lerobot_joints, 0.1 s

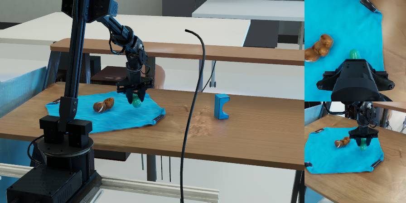R joints -4 20 10 12 44 -45, 395 -8 43, 28 9 -95, 53 -84 8, 21. Camera -774 -407 453, 91 27 -32, 29 -96 0
{"j1.pos": -4.1, "j2.pos": 19.5, "j3.pos": 9.8, "j4.pos": 12.4, "j5.pos": 43.6, "j6.pos": -45.0, "grip.pos": 41}

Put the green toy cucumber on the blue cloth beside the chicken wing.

{"j1.pos": -2.8, "j2.pos": 20.5, "j3.pos": 13.1, "j4.pos": 12.0, "j5.pos": 38.3, "j6.pos": -42.9, "grip.pos": 16}
